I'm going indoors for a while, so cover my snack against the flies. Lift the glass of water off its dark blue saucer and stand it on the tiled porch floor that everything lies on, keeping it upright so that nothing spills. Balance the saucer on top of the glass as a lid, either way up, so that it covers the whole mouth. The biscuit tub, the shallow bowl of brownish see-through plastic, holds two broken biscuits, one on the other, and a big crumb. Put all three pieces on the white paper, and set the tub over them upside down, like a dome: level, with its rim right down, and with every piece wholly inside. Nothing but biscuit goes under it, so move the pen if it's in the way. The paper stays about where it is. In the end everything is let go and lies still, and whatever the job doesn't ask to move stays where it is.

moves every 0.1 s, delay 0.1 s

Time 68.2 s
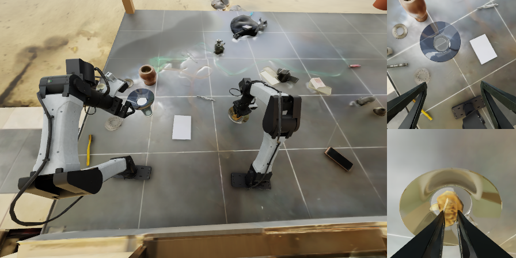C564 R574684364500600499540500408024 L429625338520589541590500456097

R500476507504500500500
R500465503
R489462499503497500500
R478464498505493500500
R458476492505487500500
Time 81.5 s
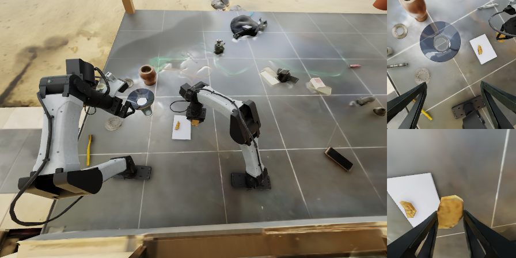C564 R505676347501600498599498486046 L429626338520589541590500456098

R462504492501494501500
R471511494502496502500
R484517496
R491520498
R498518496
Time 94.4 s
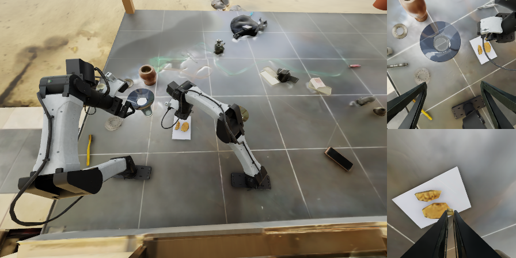C564 R489678354495600506543497590013 L429626338520589541590500456098

R496528505
R501527501
R500519502
R499514502
R499511503
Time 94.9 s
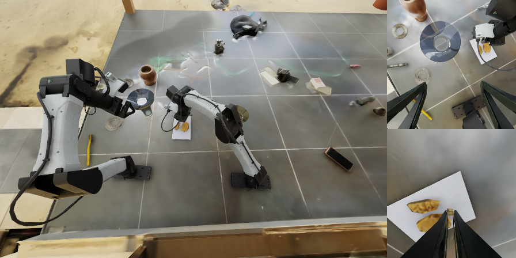C564 R488684354494600507543497590013 L429626338520589541590500456098

R498510503
R498510503
R498510503
R498509503
R499505503
R498500503
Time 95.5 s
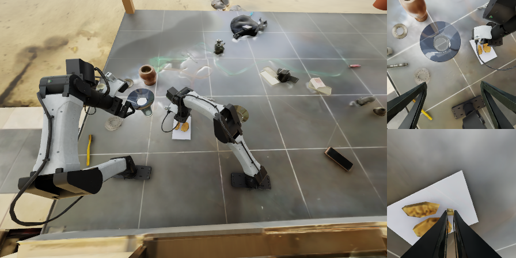C564 R488687354495600505543497590013 L429626338520589541590500456098

R498497503
R499497503
R498497503
R499497502
R499497502
R500498501
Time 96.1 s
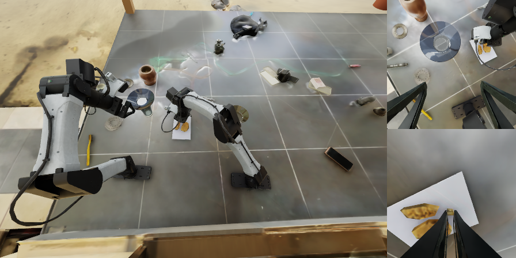C564 R488687355494600506543497590013 L429626338520589541590500456098

R500498501
R500498501
R500498501
R500498501500500500514
R500498501500500500511
R500499500500500500505
R502501499
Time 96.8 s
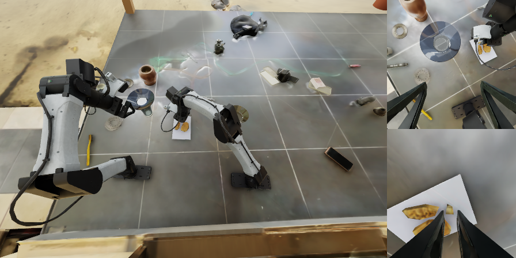C564 R487686355493600507543497590024 L429626338520589541590500456098

R502502499
R502502499
R498495502501500501500
R495489505502500502500
R497475504502500502500
R500465503
R516470503503506498500
R528476505505513495500
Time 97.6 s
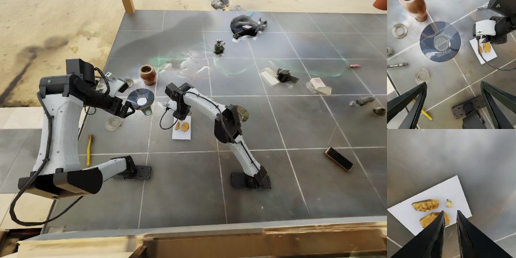C564 R487680356493599508543496590024 L429626338520589541590500456098

R551482505506522490500
R568481508509529487500
R581481512511535484508
R587483514513538483508
R590486512513540481500
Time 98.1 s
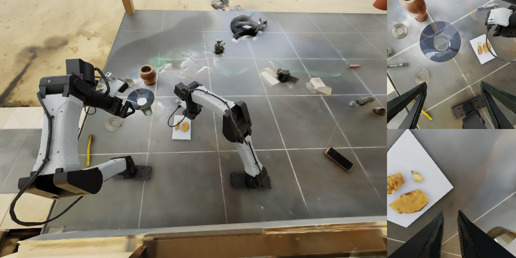C564 R508678357513599511566483574029 L429626338520589541590500456098

R592487510514540480500
R585487508514538480500
R579486507513535481500
R565486505512529484500
R555486504511524487500
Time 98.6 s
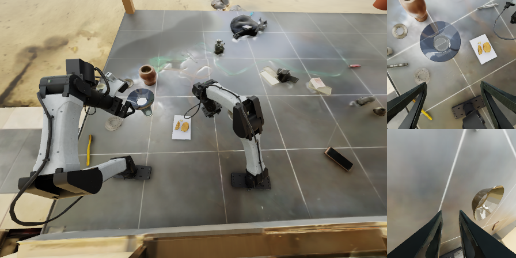C564 R541678361543590507584457533031 L429626338520589541590500456098

R540488501509517490500
R530489500507512492500
R519490498505507495500
R512491497503504496500
R509492496502502497500
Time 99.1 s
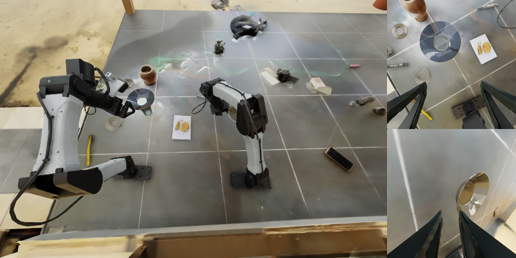C564 R553676363552585505584448513031 L429626338520589541590500456098

R508492496
R507492496
R507492496
R505492498
R503492499
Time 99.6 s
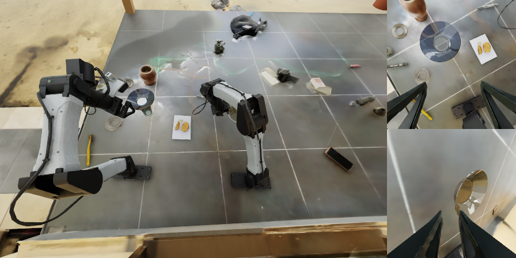C564 R554676362554584504583446512031 L429626338520589541590500456098

R502495500
R502498499
hold
hold
hold
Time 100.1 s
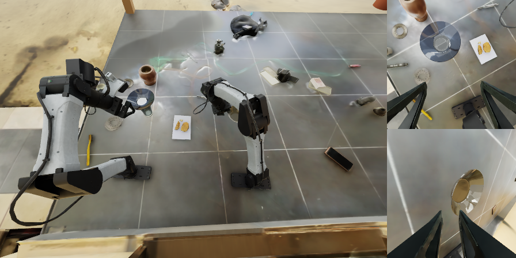C564 R555674361555584505583445511031 L429626338520589541590500456098

hold
R505507501
R510514502
R515520504
R516523504
R513518503
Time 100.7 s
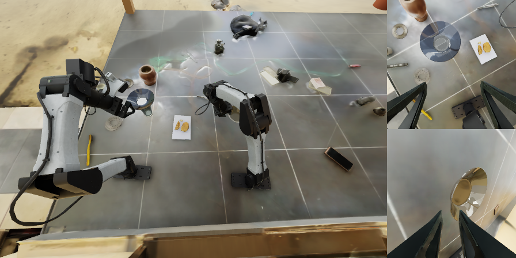C564 R559679361555584504583445509031 L429626338520589541590500456098

R509514502498497500500
R503507503499497500500
R500503503499497500500
R499502503
R499502503
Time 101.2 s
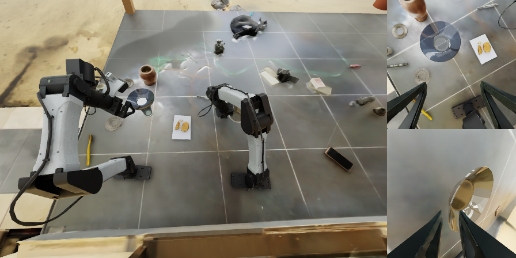C564 R562683361555584503583445510031 L429626338520589541590500456098

R498502503
R498502503
R498502503
R499502502
R499502501
R499502501
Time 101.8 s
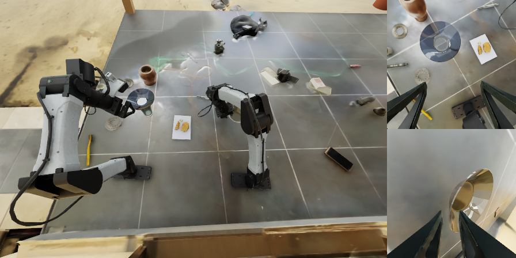C564 R562683362555584504583445512031 L429626338520589541590500456098

hold
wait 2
R500501500500500500495
R500501500500500500495
R500501500500500500490
R500501500500500500490
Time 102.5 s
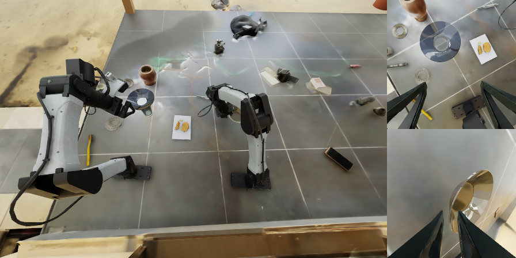C564 R562683362554584505583445512025 L429626338520589541590500456098

R500501500500500500490
R500501499500500500491
R500501499500500500492
R500501499500500500494
R501501499499500500495
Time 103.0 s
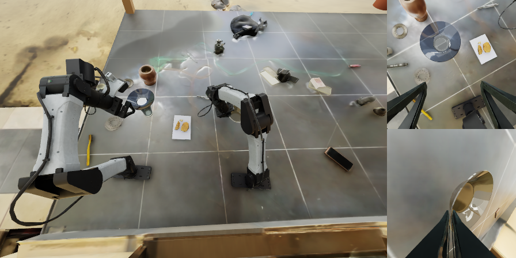C564 R562683363554584505583445511006 L429626338520589541590500456098

R501501498
R500502498
R499502498
R499502498499500500505
R499502498
R500502498
R500502498
R500501498
R500501499
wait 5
R499491502500500502500
R498481504500501503500
R491468505501501510500
R484456511505502517500
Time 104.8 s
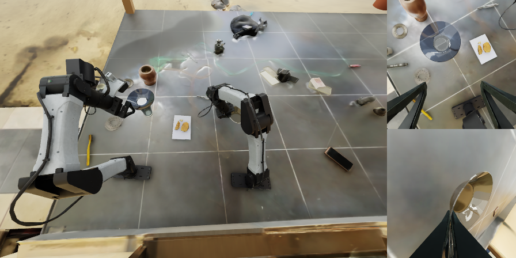C564 R562682361554584502583446514003 L429626338520589541590500456098

R471447509507503529500
R460438504508504539500
R448433501509504547500
R442433497508504552500
R435441493507504554500
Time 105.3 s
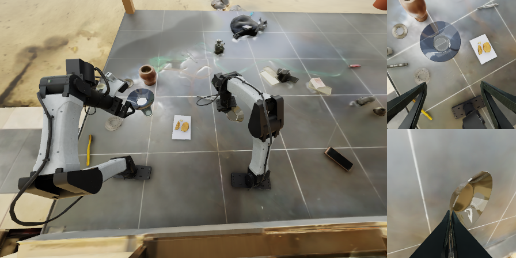C564 R551668360519598501598481507003 L429626338520589541590500456098

R431447491506504555500
R427457486504504556500
R425466480500504556500
R423473478497504556500
R422474474495504555500
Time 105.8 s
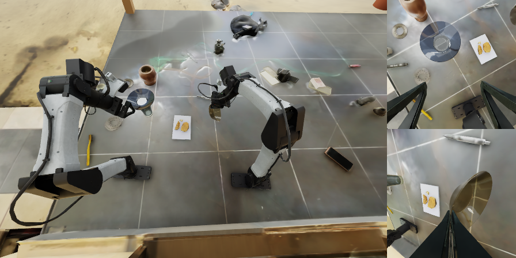C564 R526657360454588514589546504003 L429626338520589541590500456098

R421474470493502555500
R422473465491501554500
R431476464487500549500
R441481464483499543500
R455492472481498535500
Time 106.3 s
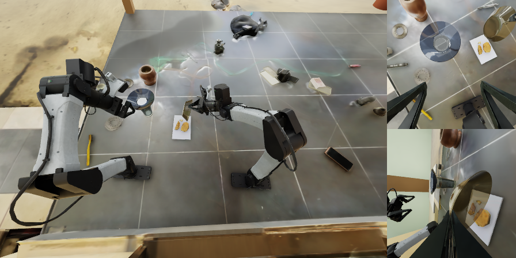C564 R494649356408532524536592515003 L429626338520589541590500456098

R465510480479498527500
R478524488480499515500
R484526493484500507500
R491522497490501503500
R494520500495502502500
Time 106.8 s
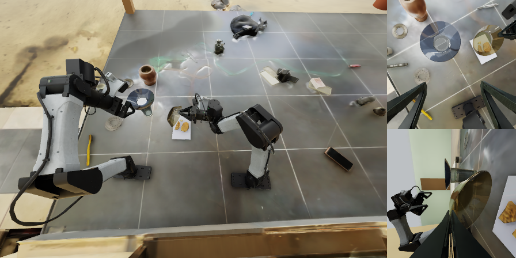C564 R482654350402506518506600502003 L429626338520589541590500456098

R496518501497502502500
R497515501
R497507500
R497500500
R496498500
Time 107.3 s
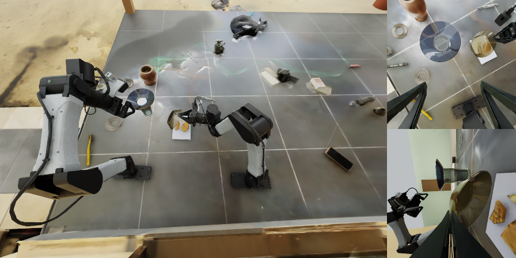C564 R482661350402505519505600499003 L429626338520589541590500456098

R497498500
R497498500
R497498500
R498498501
R499498501
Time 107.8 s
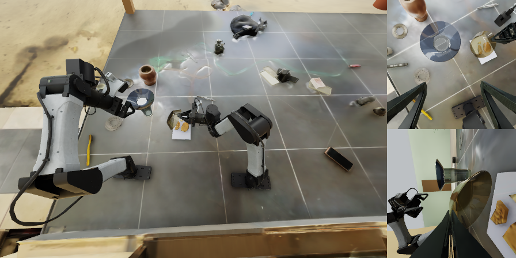C564 R481661350402505519505600498003 L429626338520589541590500456098

R499498501
R499498501
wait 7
R502498500
R504497500
R506497499
R508498499
R508498499
R507499499
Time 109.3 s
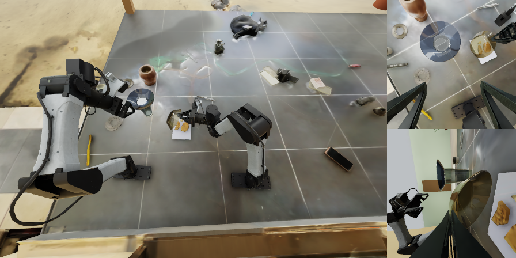C564 R481660350402504520504600499003 L429626338520589541590500456098

R506499498
R506499498
R506499498
R506499498
R505498499
R504497499
R503497499
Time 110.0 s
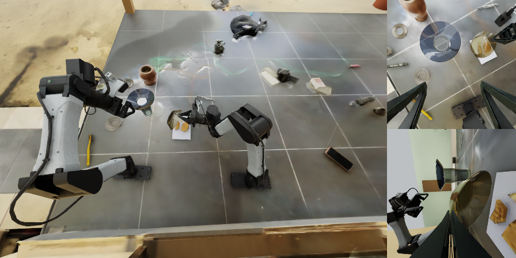C564 R482661349402504520504600499003 L429626338520589541590500456098

R502497499
R501497500
R500497500
R499497500
R499497500
R499498500
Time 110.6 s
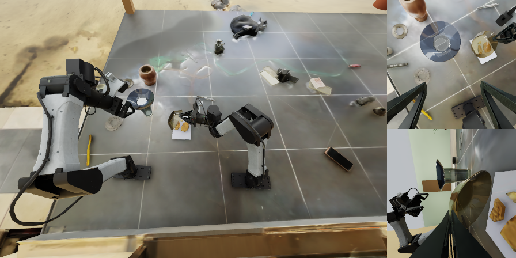C564 R483661349402505520504600498003 L429626338520589541590500456098

hold
hold
hold
R499499500501499500514
R499499500501499500513
R499499500501500500507
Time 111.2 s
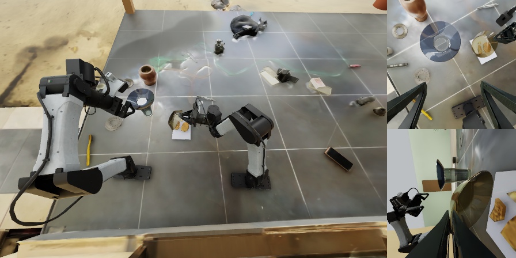C564 R483660349402504519504600498012 L429626338520589541590500456098

hold
hold
hold
R497501502501500500513
R495502502501500500513
